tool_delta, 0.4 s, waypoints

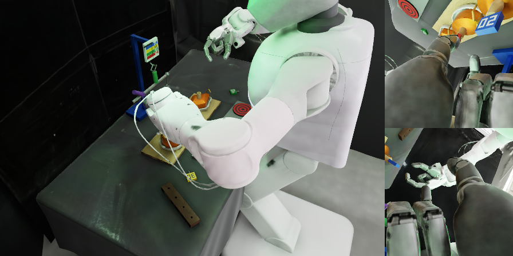R 92 585 1032, 2 47 -88, 98 -18 -7, 45, tips -48 -69 200, -46 -125 200, -24 -79 95, -4 -82 90, 15 -87 80. L -86 685 829, 27 90 35, -78 -1 63, 30, tips -47 77 196, -45 116 196, -25 78 98, -4 80 93, 15 85 83. Camera 870, -1 68 73, 100 2 0

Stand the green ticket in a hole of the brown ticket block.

R573462534533507514503t500500500i500500500r500500500 L500500500500500500502t500500500i500500500m500500500r500500500
